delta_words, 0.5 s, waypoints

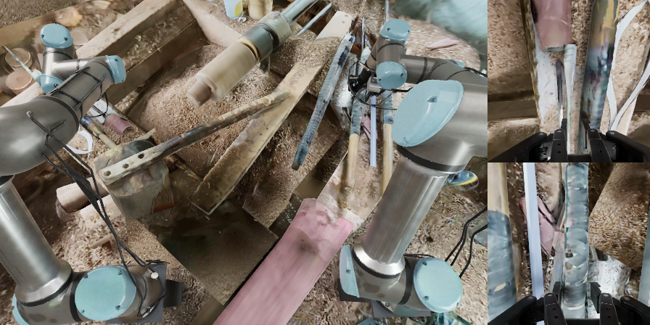R 427 918 692, 0 100 0, -97 0 25, 46. L -639 874 690, -34 94 9, -61 -15 -78, 23. Camera 968, -2 91 42, 100 2 0

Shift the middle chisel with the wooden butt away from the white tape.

R down 8 open 1 L tipaway 0 close 1
